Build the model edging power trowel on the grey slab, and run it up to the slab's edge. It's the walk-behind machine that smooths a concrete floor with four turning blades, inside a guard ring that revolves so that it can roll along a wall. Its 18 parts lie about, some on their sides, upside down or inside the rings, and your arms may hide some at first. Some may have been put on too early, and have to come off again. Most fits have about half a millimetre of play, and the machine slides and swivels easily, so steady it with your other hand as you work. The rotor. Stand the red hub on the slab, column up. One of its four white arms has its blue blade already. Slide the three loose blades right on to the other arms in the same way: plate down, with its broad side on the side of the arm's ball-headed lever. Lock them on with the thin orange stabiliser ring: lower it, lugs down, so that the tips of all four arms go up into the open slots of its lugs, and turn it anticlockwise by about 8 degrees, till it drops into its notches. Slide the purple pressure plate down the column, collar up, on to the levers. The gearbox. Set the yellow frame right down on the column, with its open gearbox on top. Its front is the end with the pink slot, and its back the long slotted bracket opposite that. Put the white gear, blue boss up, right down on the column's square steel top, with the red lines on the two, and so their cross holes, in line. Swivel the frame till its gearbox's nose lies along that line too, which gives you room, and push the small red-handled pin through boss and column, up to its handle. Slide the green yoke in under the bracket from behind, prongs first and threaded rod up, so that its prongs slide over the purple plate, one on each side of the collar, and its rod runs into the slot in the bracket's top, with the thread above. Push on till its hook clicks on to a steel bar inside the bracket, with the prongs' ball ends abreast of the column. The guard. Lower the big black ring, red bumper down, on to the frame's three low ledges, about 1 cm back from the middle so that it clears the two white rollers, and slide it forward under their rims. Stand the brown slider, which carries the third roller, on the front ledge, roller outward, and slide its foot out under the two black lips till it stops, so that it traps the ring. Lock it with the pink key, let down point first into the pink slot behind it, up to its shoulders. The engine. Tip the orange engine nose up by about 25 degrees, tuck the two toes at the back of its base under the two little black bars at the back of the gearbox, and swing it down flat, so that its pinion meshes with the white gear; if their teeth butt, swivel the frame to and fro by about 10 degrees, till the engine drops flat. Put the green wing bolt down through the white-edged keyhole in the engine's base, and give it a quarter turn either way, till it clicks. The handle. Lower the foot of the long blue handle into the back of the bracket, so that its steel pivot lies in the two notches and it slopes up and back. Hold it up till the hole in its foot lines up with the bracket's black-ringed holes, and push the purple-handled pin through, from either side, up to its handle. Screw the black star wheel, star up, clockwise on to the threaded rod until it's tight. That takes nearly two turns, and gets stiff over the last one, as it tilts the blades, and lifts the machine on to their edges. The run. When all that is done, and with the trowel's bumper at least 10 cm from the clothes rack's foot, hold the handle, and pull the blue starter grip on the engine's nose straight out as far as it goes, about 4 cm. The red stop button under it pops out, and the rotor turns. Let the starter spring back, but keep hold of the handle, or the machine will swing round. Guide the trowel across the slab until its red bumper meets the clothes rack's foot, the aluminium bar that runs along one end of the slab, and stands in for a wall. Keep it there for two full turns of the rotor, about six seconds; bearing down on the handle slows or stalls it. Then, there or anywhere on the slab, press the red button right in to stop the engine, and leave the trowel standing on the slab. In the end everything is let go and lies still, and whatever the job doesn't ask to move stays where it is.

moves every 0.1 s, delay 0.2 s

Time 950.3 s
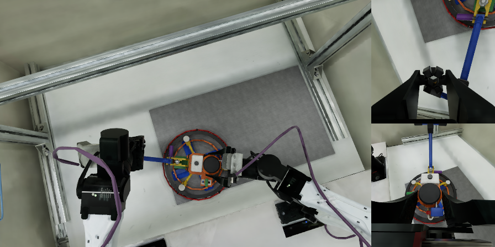C579 R517701257404526512512498599062 L468681271491589544495544410039

L536504485492518499490
L530500488494515499490
L532504485492516499490
L533506481490517499490
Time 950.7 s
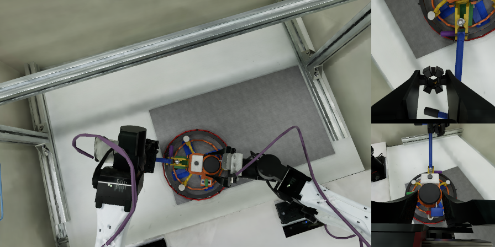C579 R517701257404526512512498599062 L477686268497594535480534408039

L527502484493514499490
L527503483492514499490
L524502483493513499490
L519499486495511499490
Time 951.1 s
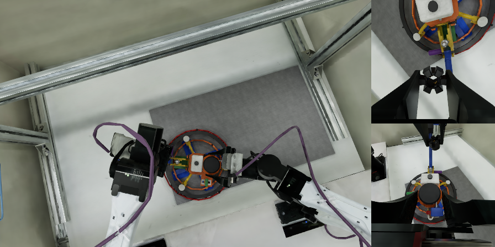C579 R517701257404526512512498599062 L485691263502597524467523408039

L517501489494509499490
L513502492494507500490
L510505495493506501490
L509506496493505501490
